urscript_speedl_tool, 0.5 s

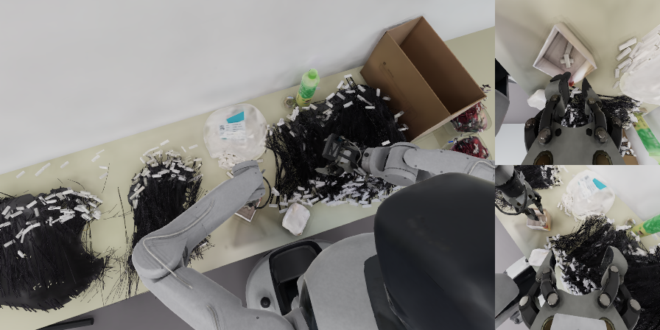R 235 921 281, -71 65 28, 37 0 93, 89. L 4 1072 182, 0 100 0, -29 0 96, 18. Camera 1156, 0 96 26, 100 0 0

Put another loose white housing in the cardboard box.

speedl(in_tool([0.000, 0.000, 0.000, 0.00, 0.00, 0.00]), a=5) # right
rq_move(64) # right
speedl(in_tool([-0.125, 0.208, 0.050, 0.00, 0.01, 0.24]), a=5) # left
rq_move(216) # left
